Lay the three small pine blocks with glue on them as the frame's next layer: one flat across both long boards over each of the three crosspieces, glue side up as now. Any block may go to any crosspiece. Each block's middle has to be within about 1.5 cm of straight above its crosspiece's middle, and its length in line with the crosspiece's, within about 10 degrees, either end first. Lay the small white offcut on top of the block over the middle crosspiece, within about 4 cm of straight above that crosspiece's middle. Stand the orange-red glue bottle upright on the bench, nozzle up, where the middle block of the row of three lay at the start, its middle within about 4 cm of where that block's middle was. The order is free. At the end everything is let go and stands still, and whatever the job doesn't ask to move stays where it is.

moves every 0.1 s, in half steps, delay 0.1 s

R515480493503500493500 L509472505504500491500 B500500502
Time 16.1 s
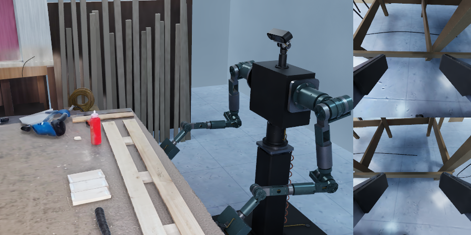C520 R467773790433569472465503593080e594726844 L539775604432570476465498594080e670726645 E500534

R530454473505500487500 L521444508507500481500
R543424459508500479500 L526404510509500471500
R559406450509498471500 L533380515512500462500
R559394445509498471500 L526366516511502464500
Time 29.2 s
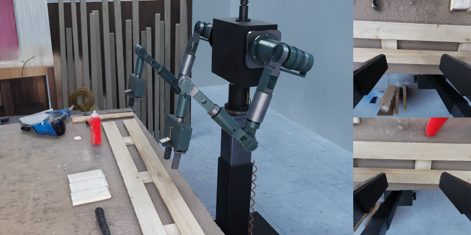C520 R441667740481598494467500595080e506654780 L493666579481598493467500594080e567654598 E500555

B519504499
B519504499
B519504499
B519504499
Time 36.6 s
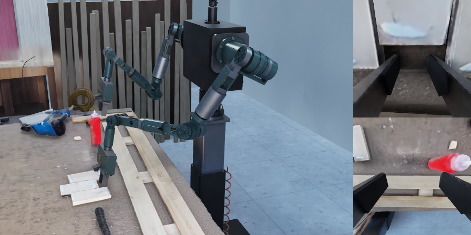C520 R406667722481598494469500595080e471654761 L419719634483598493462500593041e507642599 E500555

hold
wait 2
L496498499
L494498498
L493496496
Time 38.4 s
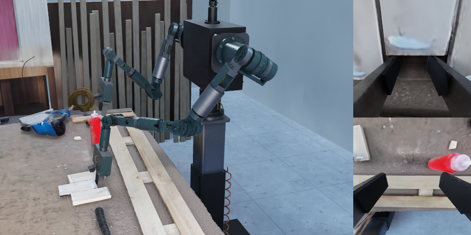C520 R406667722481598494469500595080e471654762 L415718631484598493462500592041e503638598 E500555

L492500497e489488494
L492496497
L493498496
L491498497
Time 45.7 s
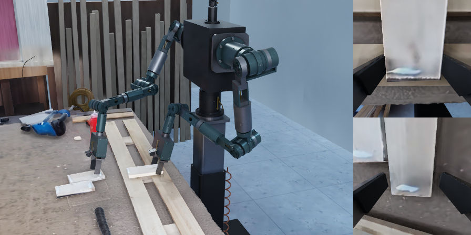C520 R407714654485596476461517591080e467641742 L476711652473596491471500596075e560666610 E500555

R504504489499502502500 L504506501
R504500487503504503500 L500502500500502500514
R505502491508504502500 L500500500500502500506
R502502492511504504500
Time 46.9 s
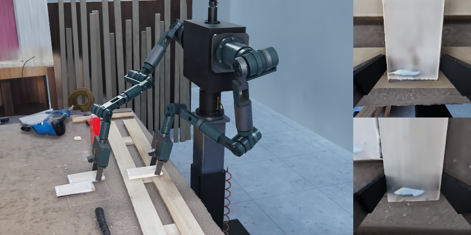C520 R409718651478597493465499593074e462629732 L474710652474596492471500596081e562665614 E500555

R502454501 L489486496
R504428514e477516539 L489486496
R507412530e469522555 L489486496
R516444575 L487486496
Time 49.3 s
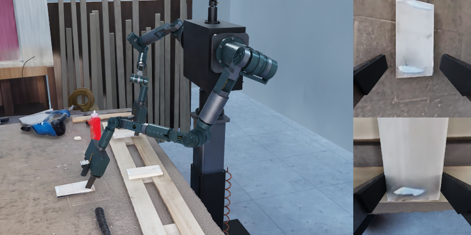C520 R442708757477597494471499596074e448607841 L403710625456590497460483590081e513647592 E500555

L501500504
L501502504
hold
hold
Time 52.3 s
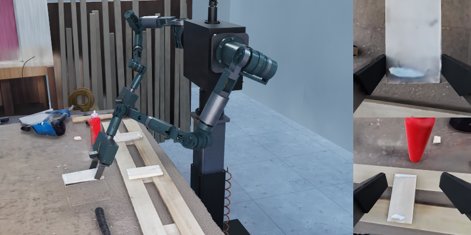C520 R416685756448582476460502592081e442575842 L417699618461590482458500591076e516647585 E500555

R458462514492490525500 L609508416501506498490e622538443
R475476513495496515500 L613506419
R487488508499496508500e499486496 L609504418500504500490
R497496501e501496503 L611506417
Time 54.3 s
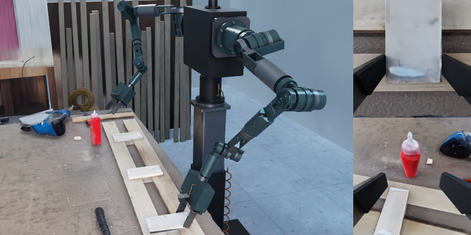C520 R408677758438571467453499588081e435559834 L505708551459590487471500596076e578584513 E500555

hold
hold
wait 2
R481512487 L502506501
R464522475 L501514503
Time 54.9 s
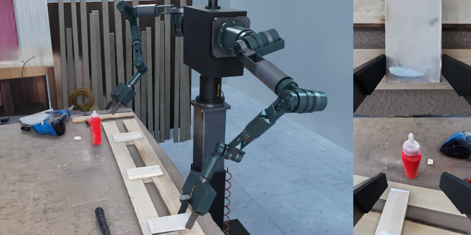C520 R407678758437571467453499588081e434560832 L506709551460591488471500596076e579585514 E500555

R455526470 L500514500
R452528467 L500510500e522520509
R453526470 L500508500e524518510
R452524472 L504508501
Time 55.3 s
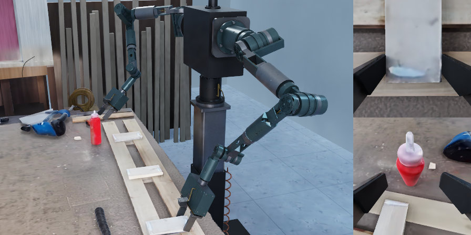C520 R398684752437571467453499588081e431563826 L505711550459590487471501596076e580588515 E500555

R461518477e492518485 L502502501500500500514
R472514482e498518493 L500500500500500500506
R485506493500500500464
R496500499500500500464
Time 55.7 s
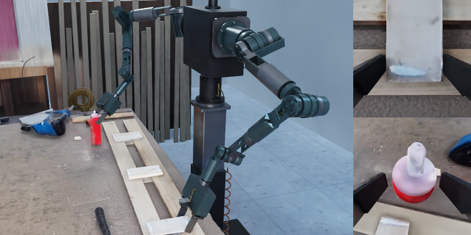C520 R390687747437571467453499588070e428567822 L506712550459590487471500596081e582589515 E500555

R498500499500500500486 L496492501e508500503
R500500500500500500491 L490486499e506496500
R501500498500500500491 L487480496
R501500498500500500491 L481476494
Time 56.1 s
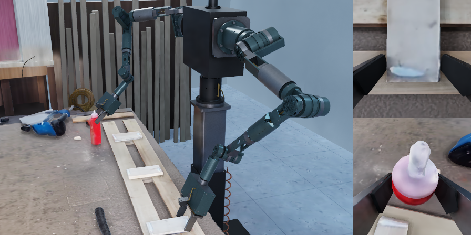C520 R390688747437571467452499588055e428566822 L505710551460591488470500595081e583588515 E500555

R500472500 L470462488
R500444500 L463450486
R502430463 L458446448501500496500
R505424428499496502490 L456444412503500491500
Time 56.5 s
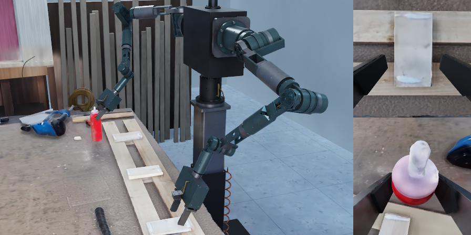C520 R390681746438572468453499588055e428562821 L499702547461591488470499595081e579582513 E500555

R510454394499490502490e480492447 L462454384501500490500
R510486375499490502490e474526426 L471464377501500490500
R515502370498492499490 L479472392501500490500
R517502371500490500490 L478476411501500492500
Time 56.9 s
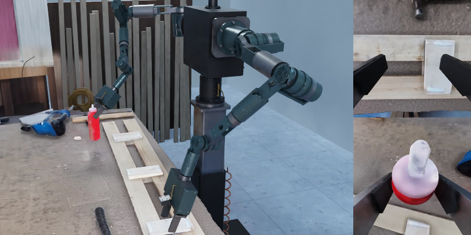C520 R393673725439571465449500586055e424561810 L492694524469595491471500596081e574567510 E500555

R515500368500490500490 L483482436500500494500
R515500368500492500490e490538413 L485486455
R515500368499490502490e497544419 L492492479
R519502371498490499490 L497496495
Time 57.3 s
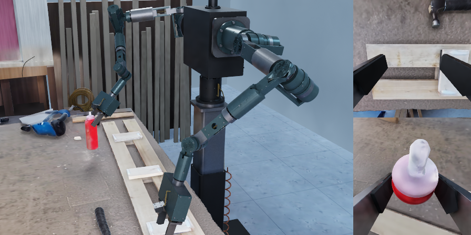C520 R395674697441571461444499583055e421567789 L489691512473596491471501596081e573565510 E500555

R519500371500492500490
R515498370500492500490
R517500369500490500490e519542416
R517500371499492502490e527548418
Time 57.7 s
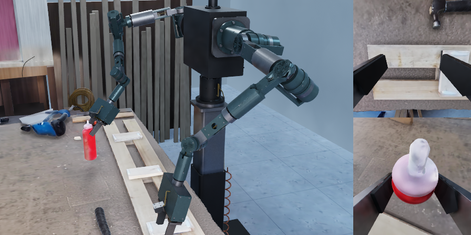C520 R398674670444571458439499579055e423573769 L489691511473596491471501596081e573565510 E500555

R520504374498494499490
R518502373500492500490
R517502383500492500490
R515506396500492500490e547548433
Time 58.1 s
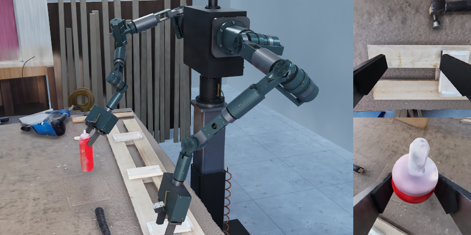C520 R401675643446571455435499576055e431582751 L489691511473596491471501596081e573565510 E500555

R513526427e545560453
R513548454
R507548479
R504540493 Le506508502
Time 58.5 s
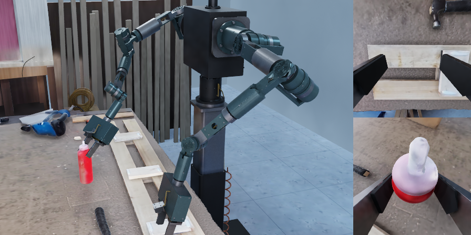C520 R402682629448571453433499574055e439591741 L489691511473596491471501596081e573565510 E500555

R503522497e511528504 Le506508502
R503506499e503518509
R502500501
hold
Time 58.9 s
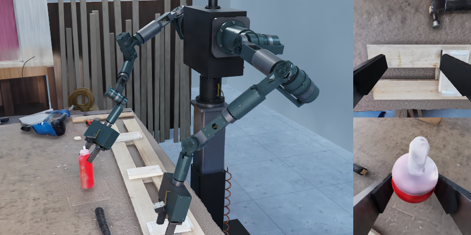C520 R403686628448571453432499574055e442596740 L489691512473596491471501596081e574565510 E500555

hold
hold
hold
hold
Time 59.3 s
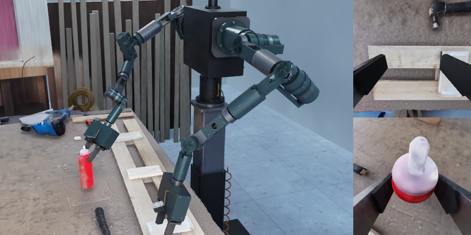C520 R403686629448571453432499574055e442596740 L488690511473596491471501596081e574566510 E500555

R503506499
R500512500
R500512500
R502510501e508522507
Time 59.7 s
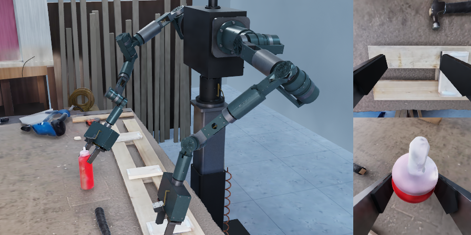C520 R403687629448571453433499574055e443597740 L488690511473596491471501596081e574566510 E500555

R500508500e507524511
R502508501
R502502501499500497527
R500500500499500497527
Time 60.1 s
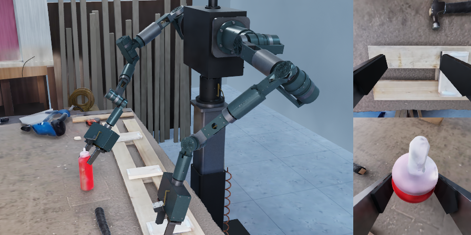C520 R403688628448571453432499573063e444600740 L488690511473596491471501596081e574566510 E500555

R497502503500500500509
Re504516506
R521490519e492520531
R542482539
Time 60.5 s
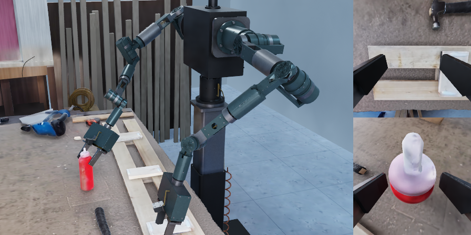C520 R404688629448571452432500573080e443601743 L489690511473596491471501596081e574566510 E500555

R553472551
R560468562
R530480583509504490500e472506573
R496494602517508480500e471500577
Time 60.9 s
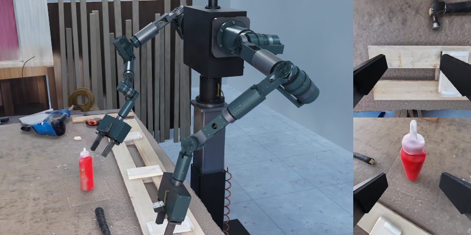C520 R416683641450573454432500574080e437601754 L489690511473596491471501596081e574566510 E500555

R461504613521512473500
R441512617525514468500
R432512617525516468500
R436512618525516468500
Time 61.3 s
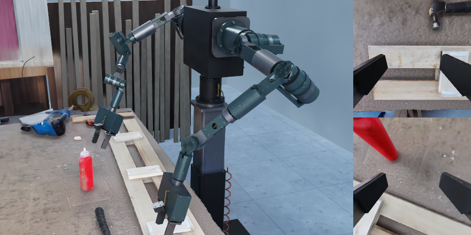C520 R409685666465590473439501579080e431598769 L489690511473596491471501596081e574566510 E500555

R437512616518514478480e495506561
R435514616511514487480e499514573
R438516619504516493494
R436514618500518500500
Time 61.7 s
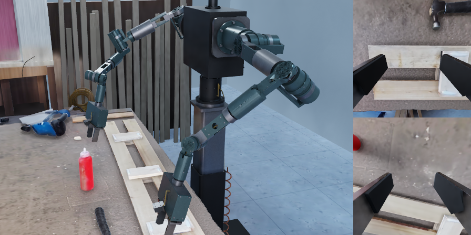C520 R397689691478597487449500586063e429597782 L489690511473596491470501596081e574566510 E500555

R437516622501518503500
R439516623501516503500
R439516621500516500500e519510584
R439516623500516500500e523512577
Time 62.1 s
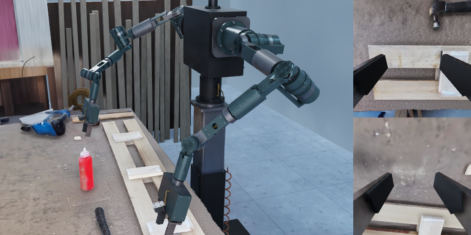C520 R384692717477597491460499592062e429596800 L489690511473596491470501596081e574566510 E500555

R439518623500516500500
R439516623501516503500
R441516622501516503500
R444516619502514501500
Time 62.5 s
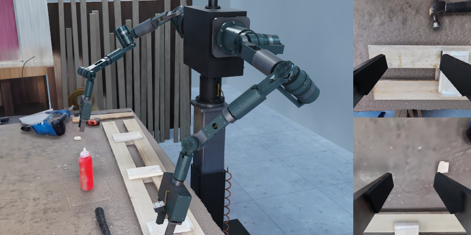C520 R372696742476597493472500596062e434596814 L489690511473596491470501596081e574566510 E500555

R454526594502512501500
R464536572501512503500e519526513
R477550545500506500500e518536497
R487562525
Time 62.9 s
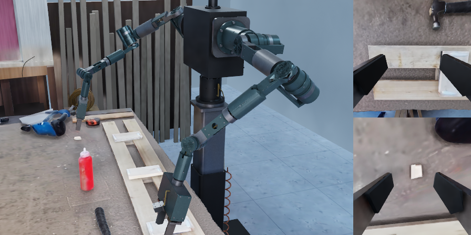C520 R363703761475597496481499598062e437598819 L489690511473596491471501596081e574566510 E500555

R496554513
R501542504
R499522502
R499504502
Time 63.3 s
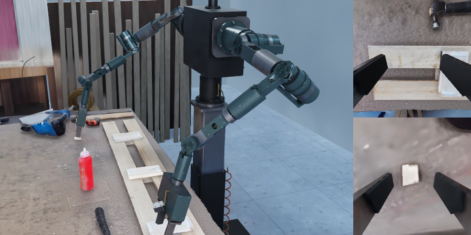C520 R363714763476597496482500598062e438604816 L489690511473596491471501596081e574566510 E500555

R497498503
R497498503
R497498503
R496498505
hold
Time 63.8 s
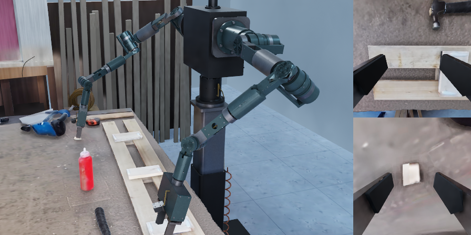C520 R363714763476597495482500598062e438604815 L489690511473596491471501596081e574566510 E500555

hold
hold
R498502499
R497506497502498501500
R497506497
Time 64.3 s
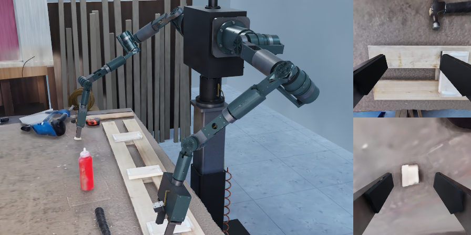C520 R362714763475597496481499598062e438604815 L489690511473596491471501596081e574566510 E500555

R497504495500498500500
R497504497
R497506497500498500500
R497506497500496500500
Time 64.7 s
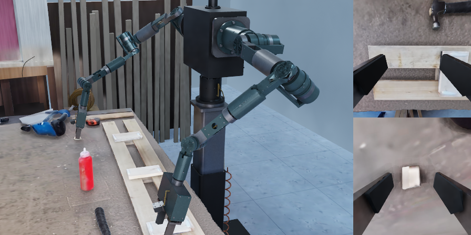C520 R362716762475597496479499598062e438605813 L489690511473596491471501596081e574566510 E500555

R497504497
R498506499
R500508500
R500506500
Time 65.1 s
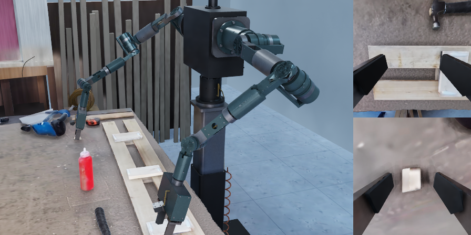C520 R361717762475597496478498598062e438606812 L489690511473596491471501596081e574566510 E500555

R500506500
R500508500
R500508500
R500506500
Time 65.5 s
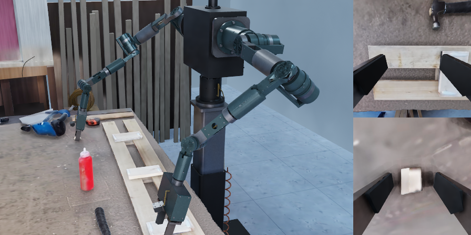C520 R361719762475597496478498597062e438606811 L489690511473596491471501596081e574566510 E500555

R500500500
R500500500
hold
hold
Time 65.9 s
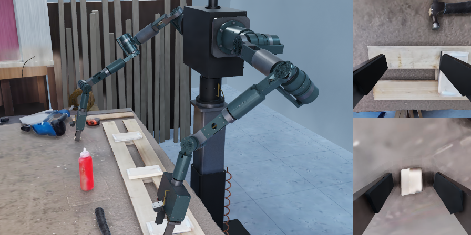C520 R361719762475597495478499598062e438607811 L488690511473596491471501596081e574566510 E500555

R498498499500500500460
R500498500500500500460
R500498500500500500481
R500500500500500500492
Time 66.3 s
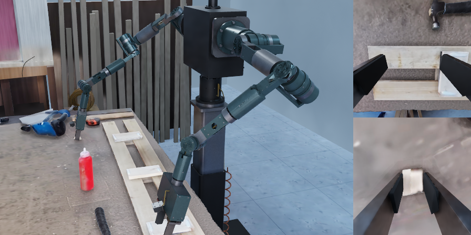C520 R361719762475597495478499598028e438607811 L488690511473596491471501596081e574566510 E500555

R501500498500500500493
R500498500500500500493
R500470500
R500440500
R507406492
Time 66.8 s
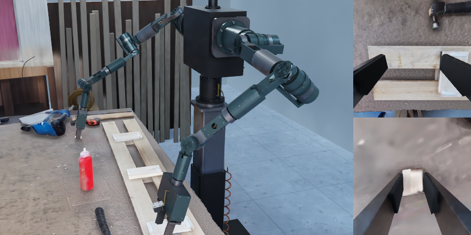C520 R362715762476597495478499598028e438605813 L488690511473596491471501596081e574566510 E500555

R514384482
R542418448499494502490
R571458418499490502490
R588484403500488500490e505524485
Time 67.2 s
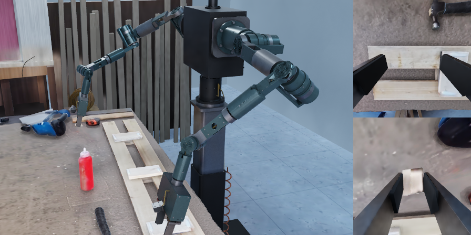C520 R368696754475597495476499597028e437597820 L488690511473596491471501596081e574566510 E500555

R590496399500490500490e505536470
R592502397498492499490
R590500399498490499490
R590500399500490500490
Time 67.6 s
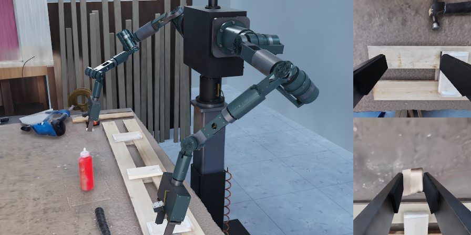C520 R387695732475597493470499595028e437603813 L488690511473596491471501596081e574566510 E500555

R592498397500490500490
R592498397498488499490e513546435
R590500397498490499490e519550428
R597502397499492497490
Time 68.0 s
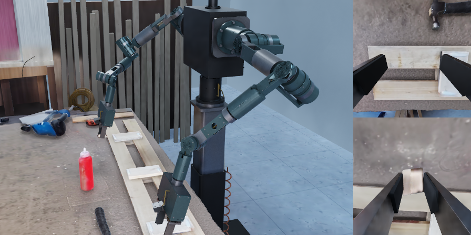C520 R407696711476597492463498593028e438610800 L488690511473596491471501596081e574566510 E500555

R592498397498490499490
R590498397498490499490
R592500397500490500490
R592498397500490500490e543536407
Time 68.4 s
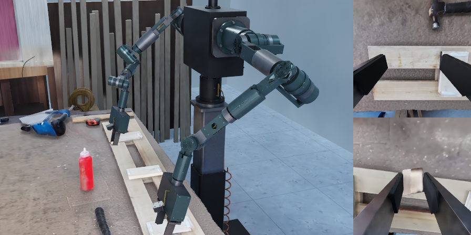C520 R426696689477597490457499590028e442617782 L488690511473596491471501596081e574566510 E500555

R594498398498490499490e552536405
R599500397499490497490
R596498399498490499490
R588498403498492499490
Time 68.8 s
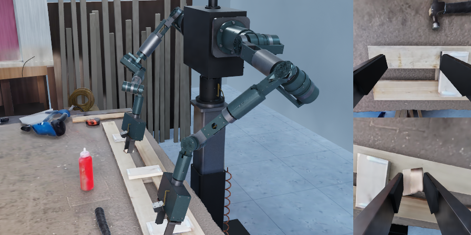C520 R446696668478597488451499587028e451623761 L488690511473596491471501596081e574566510 E500555

R584500410500492500490
R562520432500494500490e560510438
R547536452e555514459
R526544479
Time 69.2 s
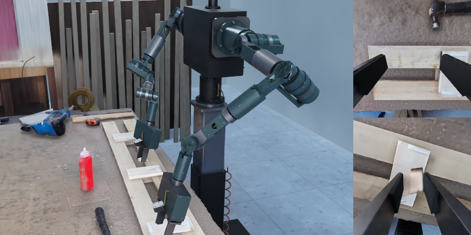C520 R461699651478597487446499584028e462624745 L489690511473596491471501596081e574566510 E500555

R508540494
R502522501
R502504501
hold
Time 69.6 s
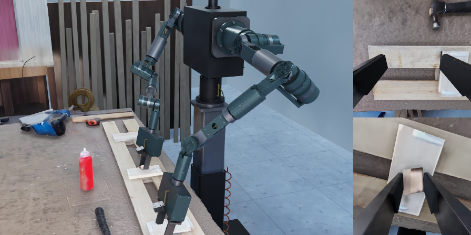C520 R463706650479597488447499585028e467625743 L489690511473596491471501596081e574566510 E500555

hold
R500506500
R500510500
R500510500
R500510500
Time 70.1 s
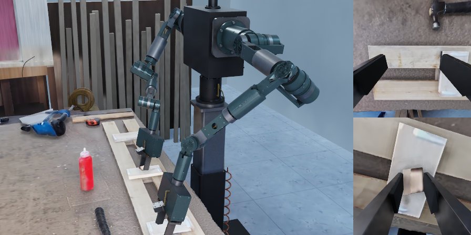C520 R463707649478597487447499585028e467626743 L489690511473596491471501596081e574566510 E500555

R500508500
R500504500
R500502500500498500522
R500500500500498500522
